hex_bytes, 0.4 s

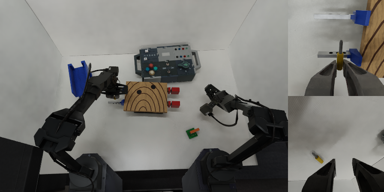R 378 944 411, 4 86 51, -71 -34 62, 26. L -155 867 362, 0 100 -1, 100 0 -7, 8. Camera 1017, -1 92 39, 100 1 0

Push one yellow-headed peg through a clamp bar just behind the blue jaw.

6DF71F895A6D94A5BE9B983083BA1D8008067BBFFF
